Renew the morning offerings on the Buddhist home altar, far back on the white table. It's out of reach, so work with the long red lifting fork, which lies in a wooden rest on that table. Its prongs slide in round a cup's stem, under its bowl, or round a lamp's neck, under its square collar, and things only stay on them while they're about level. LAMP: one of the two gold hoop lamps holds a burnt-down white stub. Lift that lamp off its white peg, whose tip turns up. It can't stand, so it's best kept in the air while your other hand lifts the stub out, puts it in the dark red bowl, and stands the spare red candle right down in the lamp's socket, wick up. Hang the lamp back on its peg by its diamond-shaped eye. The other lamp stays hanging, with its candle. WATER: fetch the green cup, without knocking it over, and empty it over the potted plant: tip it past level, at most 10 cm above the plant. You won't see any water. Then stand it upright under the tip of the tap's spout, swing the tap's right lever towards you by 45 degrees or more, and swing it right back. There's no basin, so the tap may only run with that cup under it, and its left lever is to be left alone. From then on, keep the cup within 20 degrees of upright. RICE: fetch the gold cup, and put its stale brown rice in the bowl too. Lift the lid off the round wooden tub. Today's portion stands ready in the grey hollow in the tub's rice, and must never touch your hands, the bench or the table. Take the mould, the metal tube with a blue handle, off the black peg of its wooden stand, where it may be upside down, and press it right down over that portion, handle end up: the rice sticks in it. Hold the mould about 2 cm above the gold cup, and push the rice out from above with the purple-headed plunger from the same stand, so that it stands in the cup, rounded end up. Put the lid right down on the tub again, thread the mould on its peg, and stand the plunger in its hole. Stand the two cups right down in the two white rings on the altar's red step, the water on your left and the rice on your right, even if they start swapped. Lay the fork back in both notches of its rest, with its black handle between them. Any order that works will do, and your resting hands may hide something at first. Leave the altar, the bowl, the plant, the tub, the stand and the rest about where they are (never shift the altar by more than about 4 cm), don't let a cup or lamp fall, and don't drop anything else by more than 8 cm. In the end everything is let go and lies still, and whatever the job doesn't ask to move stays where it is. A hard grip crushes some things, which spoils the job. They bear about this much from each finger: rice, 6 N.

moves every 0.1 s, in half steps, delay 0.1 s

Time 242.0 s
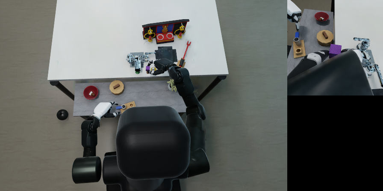C573 R504758364419559504495487599020e567755298 L458795318572564525475491596043e426777229

R458542439497492502490 L446458494
R460544438497492502490 L445458493e435478492
R457542437498492501490 L445458493e430474491
R458542439498492501490 L445466493
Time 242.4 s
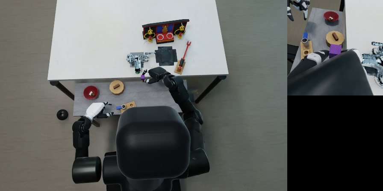C573 R496766353419559498489488599020e565761292 L449787316573564525475491596043e417774228

R457540437497492502490 L452468496
R458540439497492502490e463542450 L456468495
R458540439498492504490e459542448 L472480497
R449540433498488504490 L486490500e473486491
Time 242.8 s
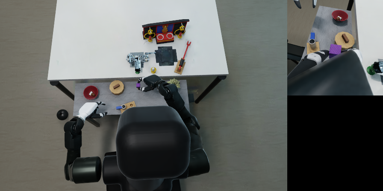C573 R490773343420559495485488598020e561767284 L441782315571565526474490596043e410771228

R450540430497488502490 L496496501e478488493
R470524458499494503490
R471522459499494503490e469522460
R469526456500492500490e464524456
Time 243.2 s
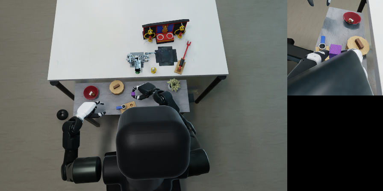C573 R484779335420559491480488597020e556772277 L441781315571565526474490596043e407770228

R459528445497490502490
R469518460498494504490
R484520475
R489524483
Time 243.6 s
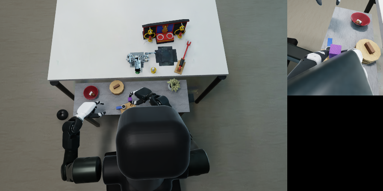C573 R479783328420559487477489597020e553775271 L441781315571565526474490596043e407770228

R491528482500498500490
R493524486
R497520492e485506481
R501516497e487506484 Le491494497
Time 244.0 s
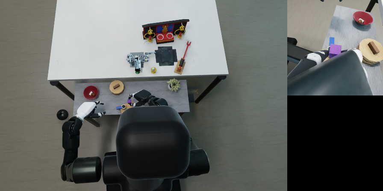C573 R478787326420559487476488596020e552776268 L441781315571565526474489596043e406769228

R501516497 Le491494497
R503516498
R504514499
R504510499
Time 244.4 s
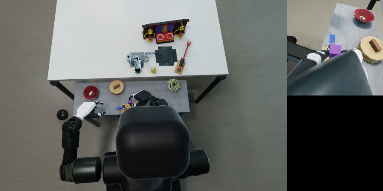C573 R478790326420559487476489596020e551776266 L440781315571565527474489596043e406769228

R503506501
hold
hold
hold
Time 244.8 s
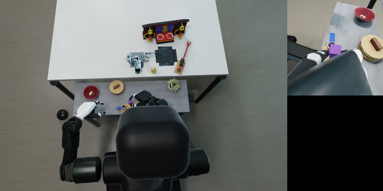C573 R479791326420559487476489596020e552777266 L441781315571565526474489596043e406769228

hold
hold
hold
R502504499
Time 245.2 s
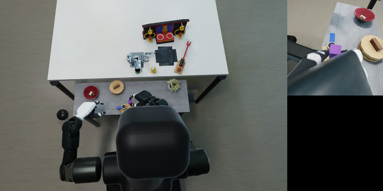C573 R479791326420559487476488596020e552777266 L441781315571565527474489596043e405769228

R504506499498500501490
R504508499
R506510501
R504510499
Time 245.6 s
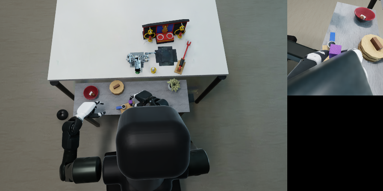C573 R479792326420558486476489596020e552777266 L441781315571565527474489596043e405769228

R506510501
R502512499
R499514498
R498510497
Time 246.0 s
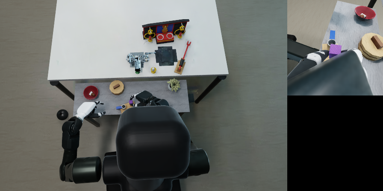C573 R480793326419558487476488596020e553777265 L441781315571565527474489596043e405769228

R499508496
R501510497
R501510497
R499510496
R501510494
R502508496
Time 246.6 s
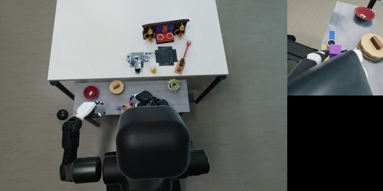C573 R480793326419557487476487596020e553777265 L441781315571565527474489596043e405769228

R502508499
R501508497
R501508497
R502506499
R502506499
R502508499
R502506499
R502506499
R502506499
R502506499
R502496496
R502486496498500497490
R504486495
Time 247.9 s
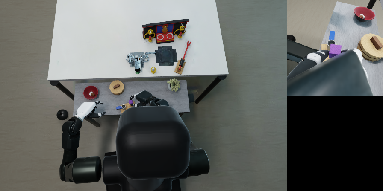C573 R480793325420558486476490596020e553777265 L441781315571565527474489596043e405769228

R503482501
R502488503
R503492505
R503496505
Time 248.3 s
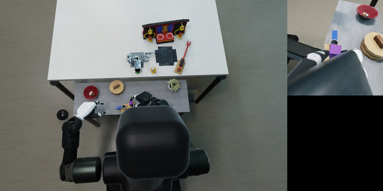C573 R480793325420559485475491596020e553777265 L441781315571565527474489596043e405769228

R503498505
R502504503
R501508502
R501504502
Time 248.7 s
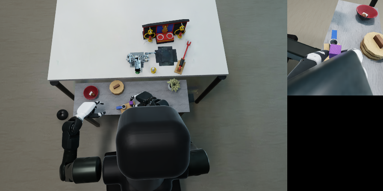C573 R480794325420558486475490596020e553777265 L441781315571565527474489596043e405769228

hold
R501492504
R501492504
R501492504
R499492503
R499494503
R499496503
R499496503
hold
R500504500
R500510500
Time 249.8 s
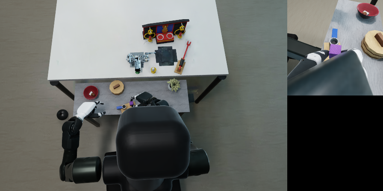C573 R480795325420559486475490596020e553777264 L441781315571565527474489596043e405769228

R500512500
R500514500
R501516497
R501514497
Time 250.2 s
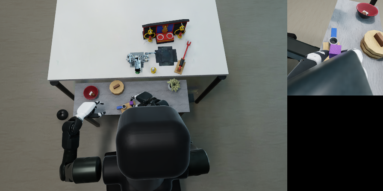C573 R480796326420558486475489596020e553777264 L441781315571565527474489596043e405769228

R501510497
R499506498
R499504498499500498533
R499504498499500498533
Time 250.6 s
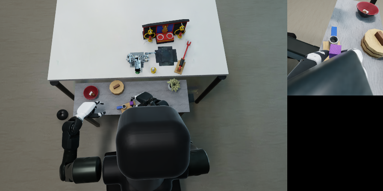C573 R480797325420558486476489596021e553777264 L441781315571565527474489596043e405769228

R500504500499500498520
R499502498500500500505
hold
hold
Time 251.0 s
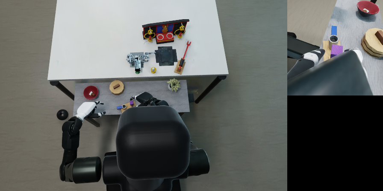C573 R481798325420559486476489596040e554777264 L441781315571565527474489596043e405769228

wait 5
R520476506
R541456511
R556448521502500496500
R561454524508498490500
R555468529517492482500
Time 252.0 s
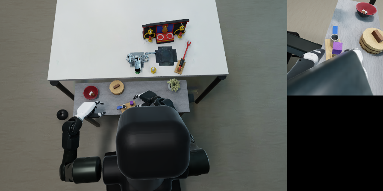C573 R489791327422561486474489596040e559775267 L441781315571565527474489596044e405769228

R551480534523488473500
R548486538527486468500e558466555
R550482544530486469500e560460559
R559480550530488469500
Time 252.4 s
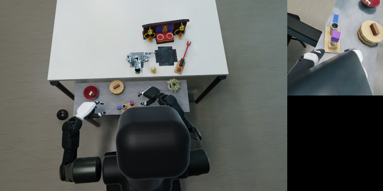C573 R496789331435576489463482591040e567771274 L441781315571565527474489596044e405769228

R561480553529490467500
R553480544529488467500
R552480543529486467500e552450550
R550480544527486468500e555446548
